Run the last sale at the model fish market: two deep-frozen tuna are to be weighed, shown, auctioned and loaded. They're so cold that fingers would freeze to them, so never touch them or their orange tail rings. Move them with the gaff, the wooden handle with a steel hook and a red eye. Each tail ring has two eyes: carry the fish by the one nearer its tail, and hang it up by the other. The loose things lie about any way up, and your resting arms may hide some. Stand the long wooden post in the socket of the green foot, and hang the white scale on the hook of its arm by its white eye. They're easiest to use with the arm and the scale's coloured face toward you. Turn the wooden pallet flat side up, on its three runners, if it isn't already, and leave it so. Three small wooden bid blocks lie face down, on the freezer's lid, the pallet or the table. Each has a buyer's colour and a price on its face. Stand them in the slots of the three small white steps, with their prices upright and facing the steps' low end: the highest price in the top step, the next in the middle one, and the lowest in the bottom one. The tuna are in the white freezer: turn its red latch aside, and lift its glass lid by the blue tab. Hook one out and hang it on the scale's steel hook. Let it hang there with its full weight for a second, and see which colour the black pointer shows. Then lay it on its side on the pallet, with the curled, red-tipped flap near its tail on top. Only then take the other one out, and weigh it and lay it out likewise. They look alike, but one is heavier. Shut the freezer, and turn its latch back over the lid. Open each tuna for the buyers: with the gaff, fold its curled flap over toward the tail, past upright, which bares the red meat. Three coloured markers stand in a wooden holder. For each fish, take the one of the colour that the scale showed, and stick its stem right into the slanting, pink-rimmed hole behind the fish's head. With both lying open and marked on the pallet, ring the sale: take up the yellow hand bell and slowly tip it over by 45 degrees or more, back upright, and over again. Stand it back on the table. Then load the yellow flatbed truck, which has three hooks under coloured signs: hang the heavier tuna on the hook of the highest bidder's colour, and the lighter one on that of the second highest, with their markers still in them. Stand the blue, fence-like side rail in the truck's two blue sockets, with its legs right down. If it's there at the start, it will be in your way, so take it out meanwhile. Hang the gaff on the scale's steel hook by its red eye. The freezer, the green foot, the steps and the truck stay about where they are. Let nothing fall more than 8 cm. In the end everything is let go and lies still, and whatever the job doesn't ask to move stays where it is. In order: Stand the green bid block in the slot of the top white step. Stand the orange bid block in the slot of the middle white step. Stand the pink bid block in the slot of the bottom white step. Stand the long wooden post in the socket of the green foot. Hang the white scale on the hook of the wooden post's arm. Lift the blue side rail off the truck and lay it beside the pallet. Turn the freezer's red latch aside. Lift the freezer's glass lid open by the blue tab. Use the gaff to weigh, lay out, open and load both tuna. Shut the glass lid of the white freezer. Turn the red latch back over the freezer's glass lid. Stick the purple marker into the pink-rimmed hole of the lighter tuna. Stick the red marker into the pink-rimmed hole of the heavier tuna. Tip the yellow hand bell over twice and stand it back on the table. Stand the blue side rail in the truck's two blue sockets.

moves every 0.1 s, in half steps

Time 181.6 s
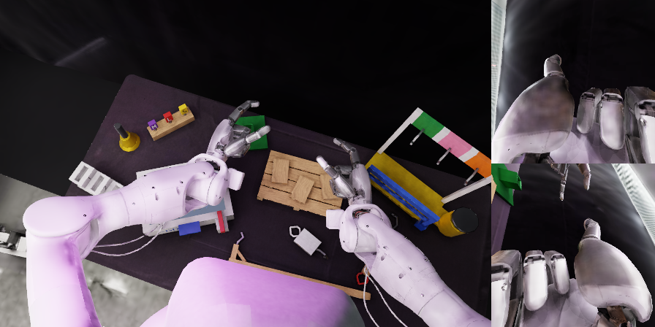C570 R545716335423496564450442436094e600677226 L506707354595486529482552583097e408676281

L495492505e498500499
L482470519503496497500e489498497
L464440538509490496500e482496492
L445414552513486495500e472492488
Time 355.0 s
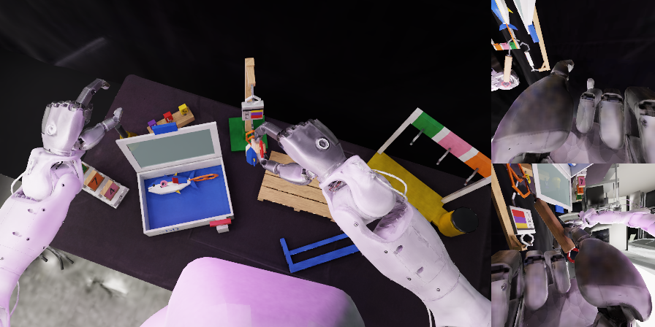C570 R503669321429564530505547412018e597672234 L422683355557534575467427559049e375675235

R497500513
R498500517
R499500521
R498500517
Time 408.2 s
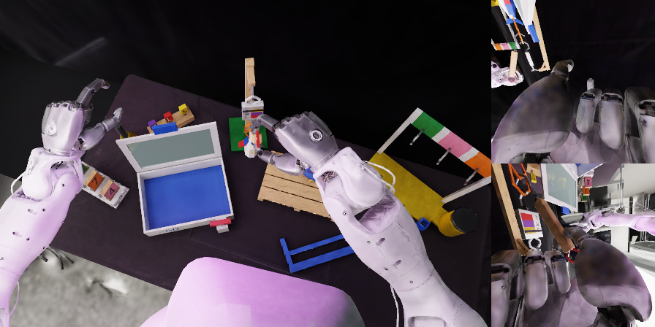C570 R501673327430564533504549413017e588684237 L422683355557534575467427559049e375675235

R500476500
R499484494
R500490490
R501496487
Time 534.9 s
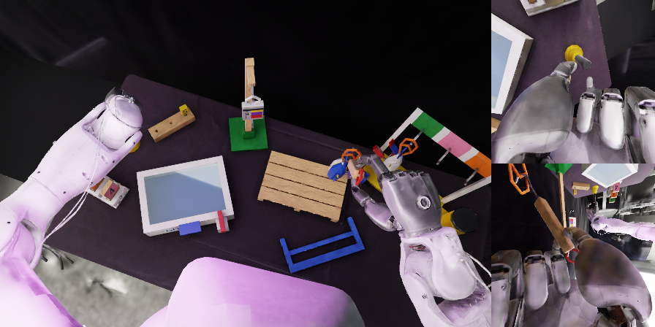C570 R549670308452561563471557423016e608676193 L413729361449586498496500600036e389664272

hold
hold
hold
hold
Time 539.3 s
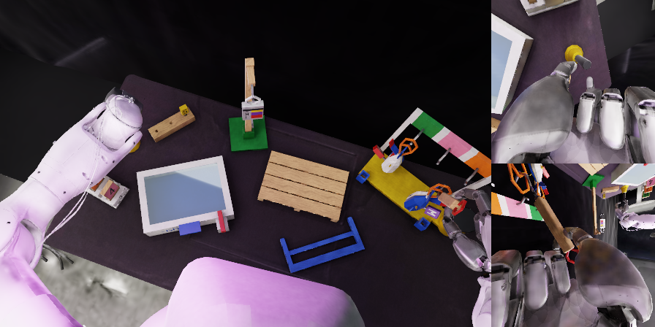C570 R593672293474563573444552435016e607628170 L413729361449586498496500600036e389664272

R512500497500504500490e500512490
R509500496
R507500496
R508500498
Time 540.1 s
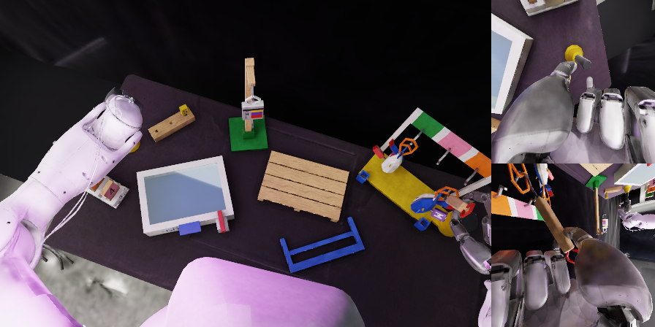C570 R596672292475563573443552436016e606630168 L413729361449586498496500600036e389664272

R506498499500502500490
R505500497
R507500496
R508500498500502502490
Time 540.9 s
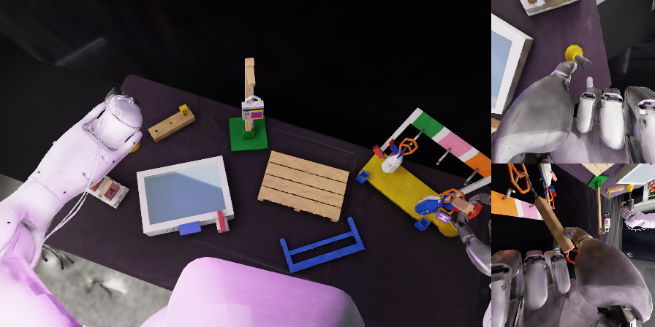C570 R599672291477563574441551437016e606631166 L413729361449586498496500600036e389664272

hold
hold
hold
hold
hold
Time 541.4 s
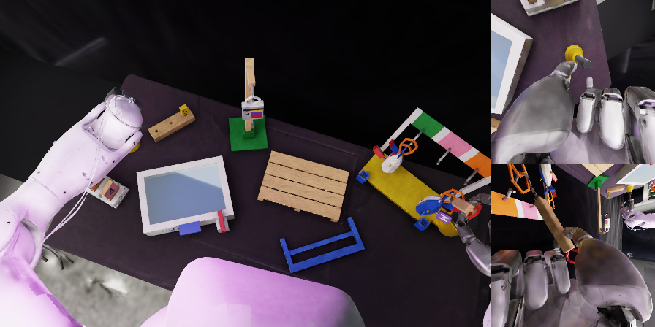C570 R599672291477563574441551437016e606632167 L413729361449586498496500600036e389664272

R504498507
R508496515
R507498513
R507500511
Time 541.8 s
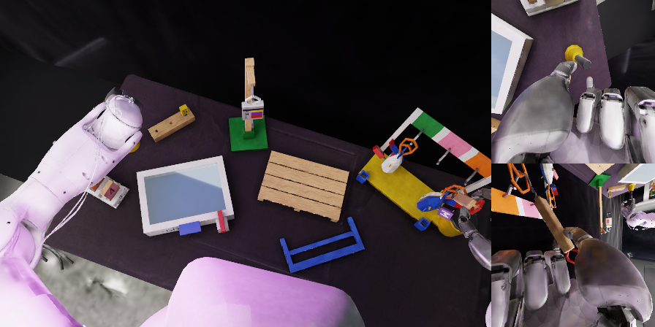C570 R600671294477563574441551437016e607634168 L413729361449586498496500600036e389664272

R509500510
R511500512
R512502514
R512502514
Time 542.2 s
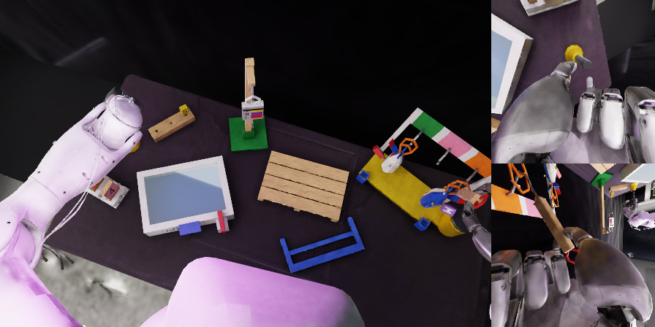C570 R603671296477563574441551438016e608636170 L413729361449586498496500600036e389664272

R508500508
R506500509
R509502510
R506502507
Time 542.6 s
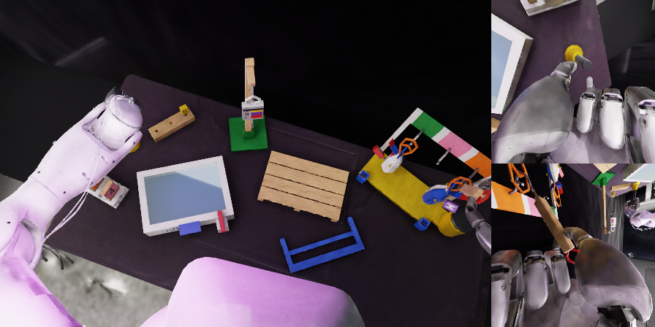C570 R604671298477563574441551438016e609639171 L413729361449586498496500600036e389664272

R505502505
R508504506
R503504505
R500506502
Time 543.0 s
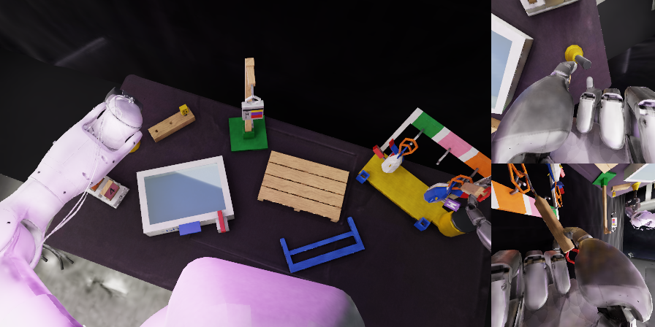C570 R605672299477563574441551437016e610640172 L413729361449586498496500600036e389664272

R500508500
R500510500
R500510500
R500506500
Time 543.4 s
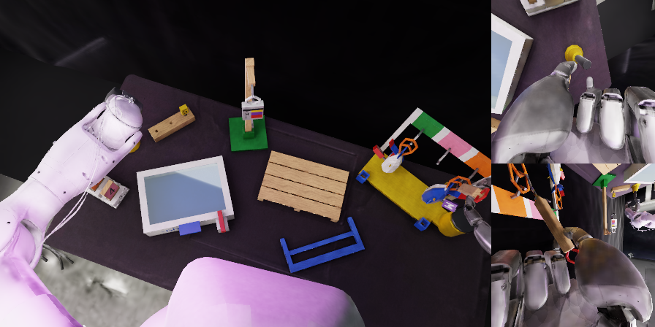C570 R605674299477563574441551437016e610641172 L413729361449586498496500600036e389664272

R502504500
R501506498
R500506498
R500508500
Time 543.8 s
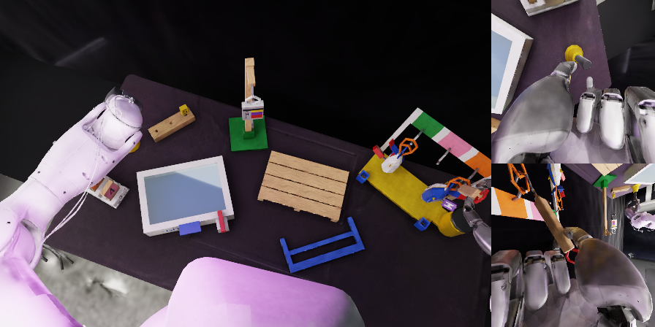C570 R605675299477563574441551437016e610641172 L413729361449586498496500600036e389664272

R500508500
R500506498
R500504498
R500504500
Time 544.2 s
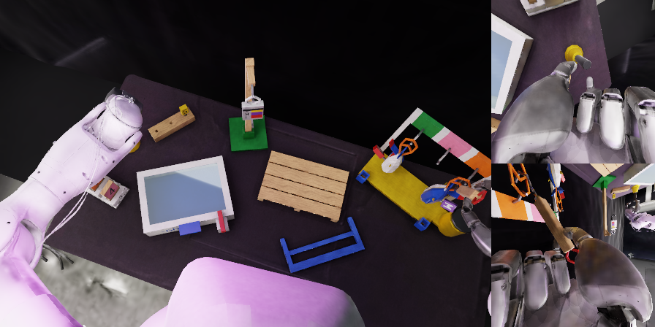C570 R605676299477563574441551437016e610641172 L413729361449586498496500600036e389664272

R498506500
R500508498
R500508498
R500504500
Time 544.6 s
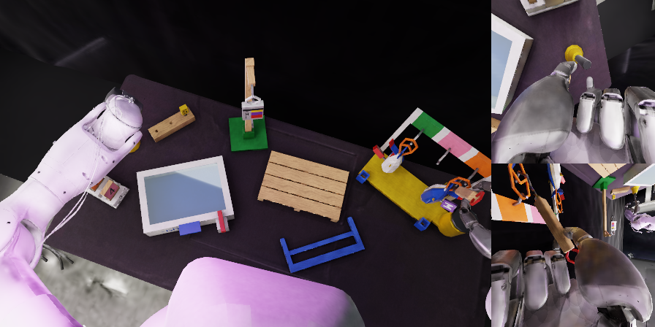C570 R605678299477563574441551437016e610641172 L413729361449586498496500600036e389664272

hold
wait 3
R497506495
R491510490
R489510488
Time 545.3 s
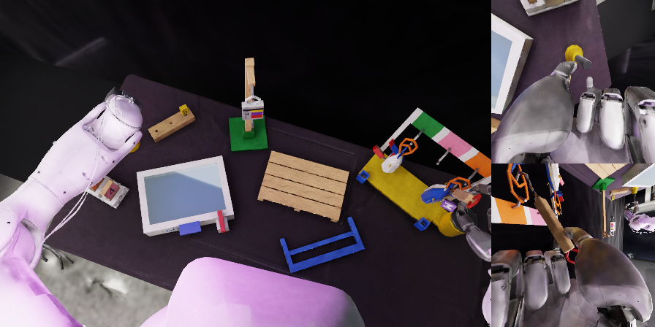C570 R604679297477563574441551437016e610640172 L413729361449586498496500600036e389664272

R488508486
R489504488
R491498490
R491492488
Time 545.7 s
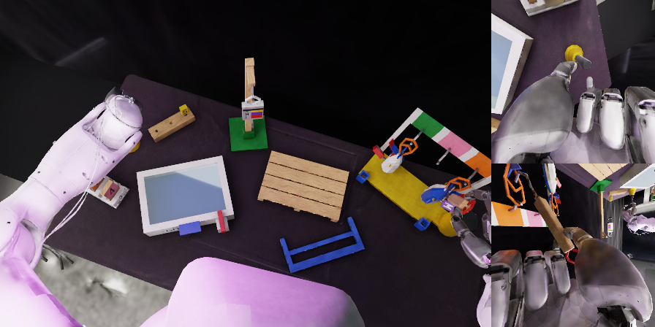C570 R601680295477563574441551437016e609638171 L413729361449586498496500600036e389664272

R488488486
R489490488
R494494491
R494494493
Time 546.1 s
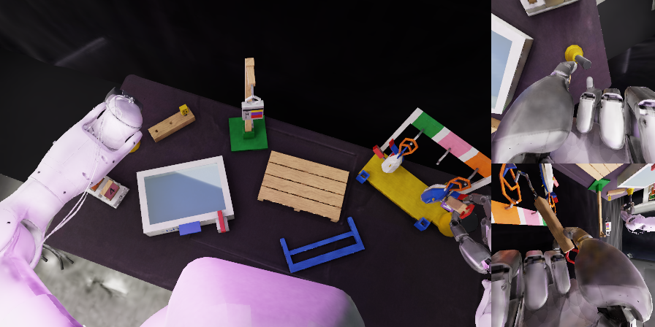C570 R599678293477563574441551437016e608635169 L413729361449586498496500600036e389664272

R494494493
R497496495
R497498495
R495498495
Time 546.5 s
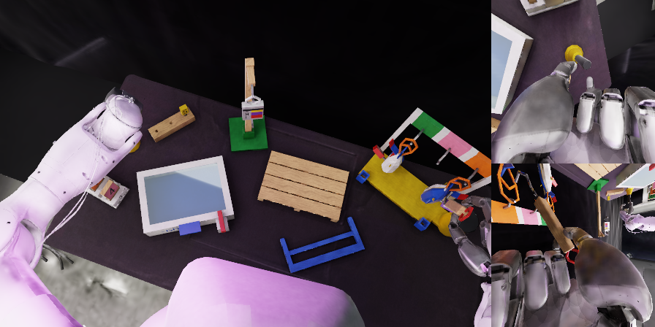C570 R598677291477563574441551437016e607633168 L413729361449586498496500600036e389664272

R497498495
R497496495
R495496497
R497498497e498508492
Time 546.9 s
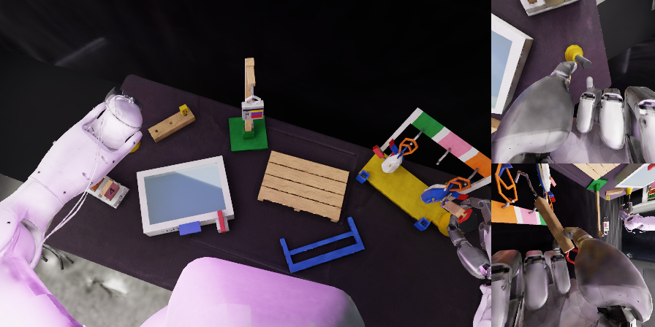C570 R597677290477563574441551437016e606632167 L413729361449586498496500600036e389664272

R497498495e498508492
R495498497
R497498497
R497498495
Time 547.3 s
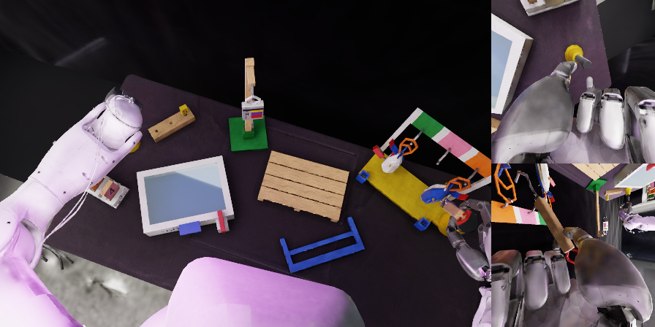C570 R596676290477563574441551437016e606632166 L413729361449586498496500600036e389664272

R497498495
R497498497
hold
hold
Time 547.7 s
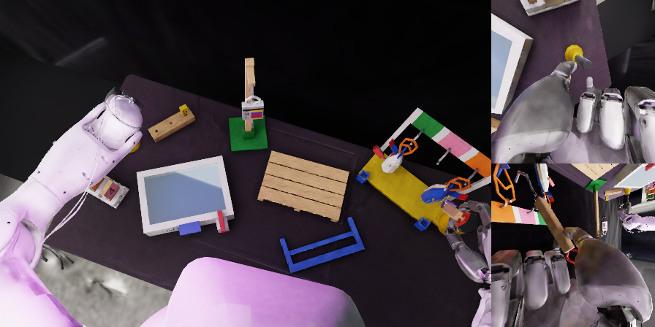C570 R596676289477563574441551437016e606632166 L413729361449586498496500600036e389664272

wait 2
R500500502502502501490e502504501
R500504508504504507490e505516505
R496510517504504516490e513532511
R494518528506506523490e517546521
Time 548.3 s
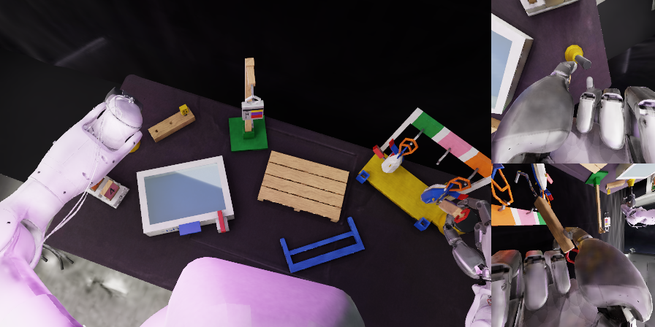C570 R595678292474559576435548440016e608637168 L413729361449586498496500600036e389664272

R486524536506506532490e520558530
R474530547505504538490e520568540
R459534559505502538490e520574557
R440538568502500541490e517572572
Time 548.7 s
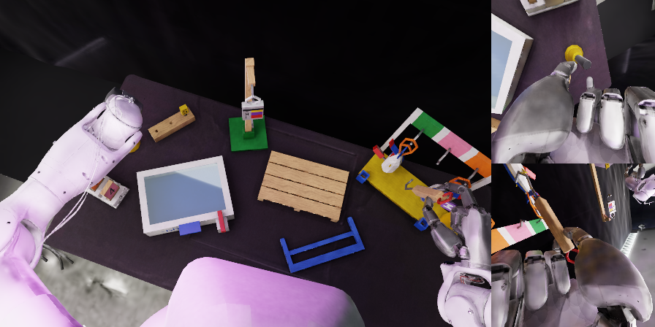C570 R588684303461548578423529444016e612651178 L413729361449586498496500600036e389664272

R419538575498496542490e511568588
R395538579495492538490e504560602
R373536580491486533490e495548616
R358532577488482528490e485534625
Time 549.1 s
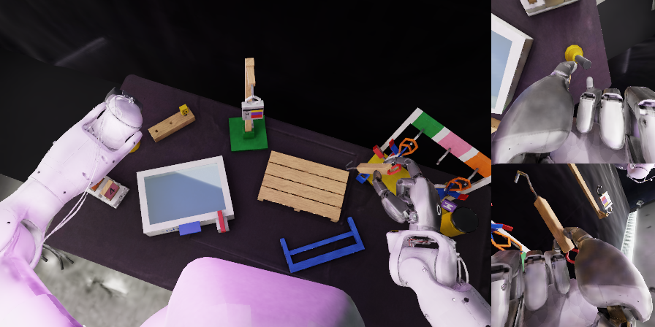C570 R565693320443539572423503437016e612663201 L413729361449586498496500600036e389664272

R346528570486482520490e476518629
R339526559486480512490e464500632
R340524547484478504490e455484628
R348522535485478495490e445470620
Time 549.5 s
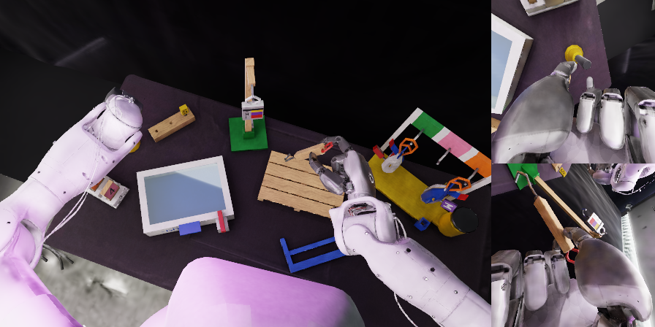C570 R535698331431541560432491428016e605663226 L413729361449586498496500600036e389664272

R362522525487480489490e438458610
R381522516490484484490e433450596
R402520511493486479490e431446580
R422518510494488477490e432444566
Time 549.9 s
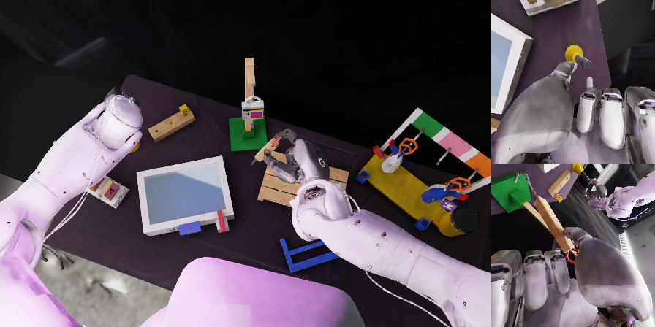C570 R507704335431556545441492420016e590652248 L413729361449586498496500600036e389664272

R441516510496492476490e435448553
R457512508499496480490e442454541
R471508507502496483490e453462528
R481504507503498485490e465474519
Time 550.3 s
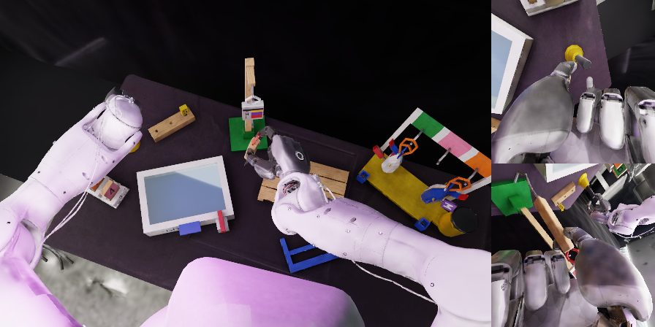C570 R499706337438566543443500418016e578643256 L413729361449586498496500600036e389664272

R491502504500500492490e480486509
Re493494504
hold
hold
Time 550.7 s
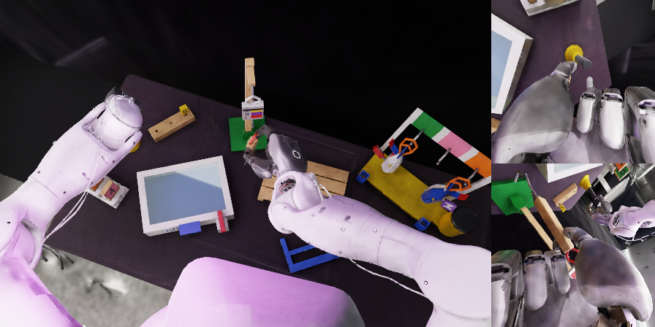C570 R498706337439567543443501418016e576641257 L413729361449586498496500600036e389664272

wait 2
R499500513500506500490
R497498523500512500490
R495498522500512500490
R497498511
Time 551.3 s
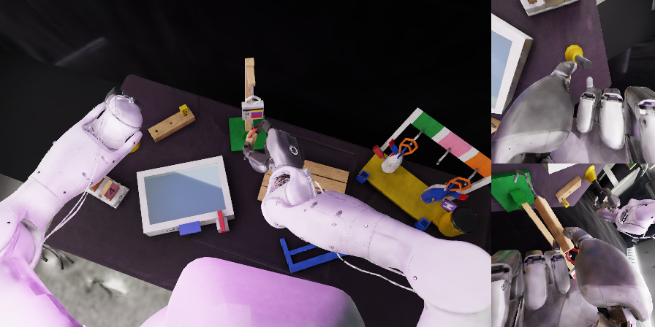C570 R498706341443567547438501422016e573641259 L413729361449586498496500600036e389664272

R498500509e483486506
R500502516e481488507
R498500517
R497502513
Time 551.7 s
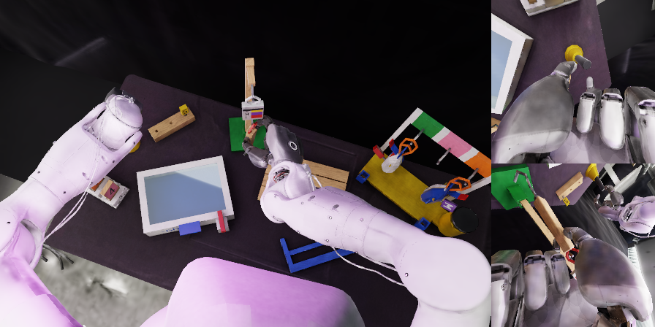C570 R498706344443567547438502422016e570640260 L413729361449586498496500600036e389664272

R497502513
R498502509
R499504506
R500506508
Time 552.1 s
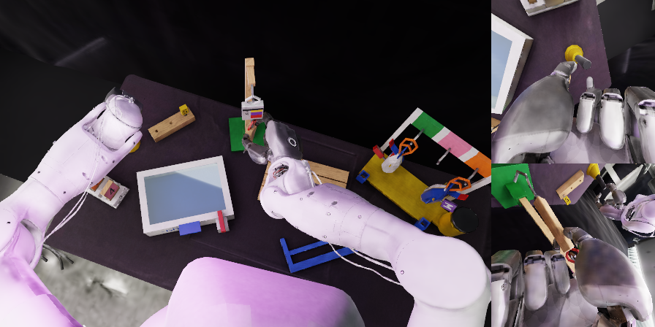C570 R497707346443567547438502422016e569641260 L413729361449586498496500600036e389664272

R498506507e487496505
R497506503e487494505
R499506502
R500508502
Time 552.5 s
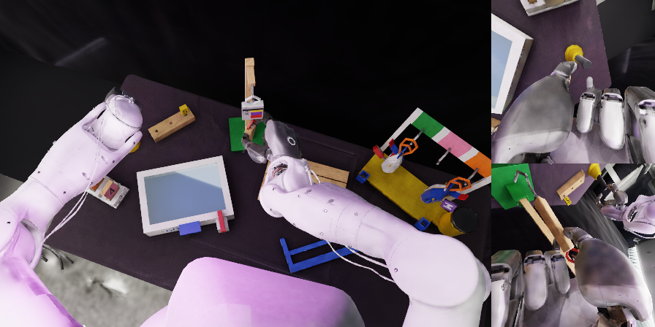C570 R497708347443567547438501422016e567641261 L413729361449586498496500600036e389664272

R500506502
R499506502
R498506500
R500506500
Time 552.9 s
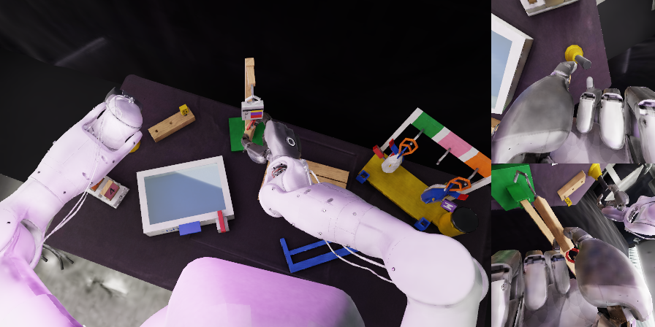C570 R497709347443567547438501422016e567642261 L413729361449586498496500600036e389664272

R500506500
R498506500
R498506500
R500508500
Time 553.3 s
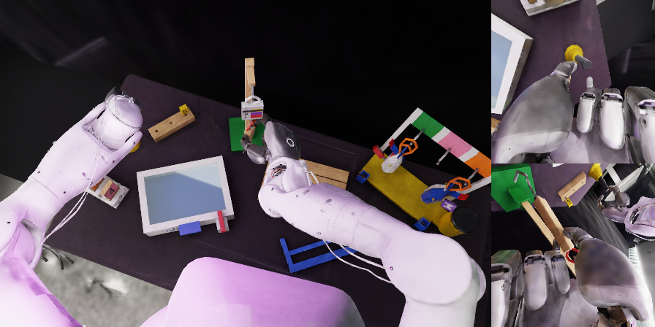C570 R497711348443567547438501422016e566643262 L413729361449586498496500600036e389664272

R500506500
hold
hold
hold
hold
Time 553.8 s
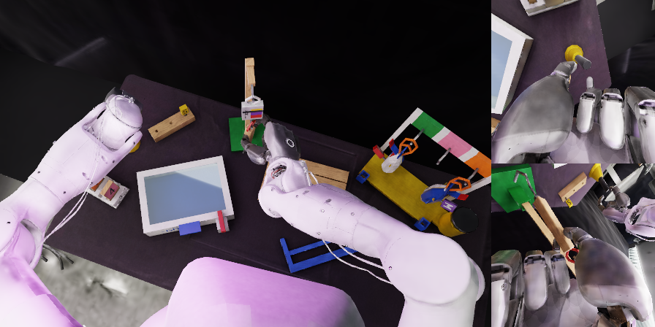C570 R497711348443567547438501422016e566643262 L413729361449586498496500600036e389664272

R500502500502500500525
R500500500502500500525
R500500498500500500517
hold
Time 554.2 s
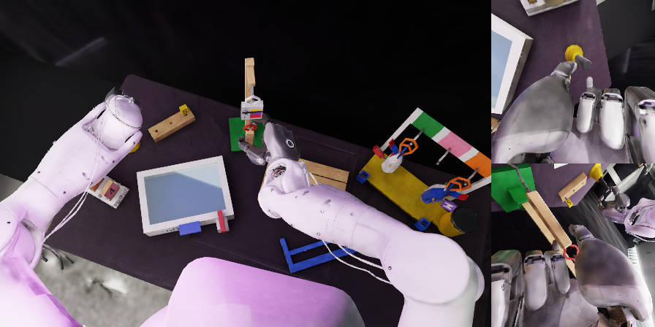C570 R497711347443567547438502422035e566643262 L413729361449586498496500600036e389664272

hold
hold
hold
R507492494
